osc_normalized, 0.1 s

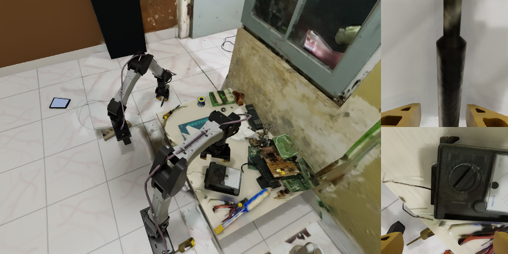R 329 -189 164, -2 0 -100, 82 -58 -1, 63. L 348 559 -169, -3 0 -100, 79 -61 -2, 32. Camera 55 -517 938, 26 54 -80, 90 -44 0

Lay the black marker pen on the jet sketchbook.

[0.000, 0.000, 0.000, 0.000, 0.000, 0.000, -0.37, 0.000, 0.000, 0.000, 0.000, -0.005, 0.000, 0.54]
